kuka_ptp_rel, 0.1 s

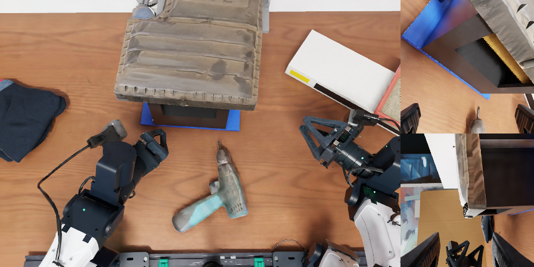R joints -24 65 21 28 -71 75, 293 -209 210, 68 73 -9, -7 -6 -100, 42. L joints -25 48 28 -15 -3 -59, 271 139 167, 77 -29 -57, 26 -68 69, 78. Camera 20 31 898, 35 -1 -94, -1 -100 1

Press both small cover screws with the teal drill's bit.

R: GRIP(42.4)
L: PTP_REL {A1 -2.23, A2 1.97, A3 2.86, A4 -4.86, A5 0.03, A6 4.18}
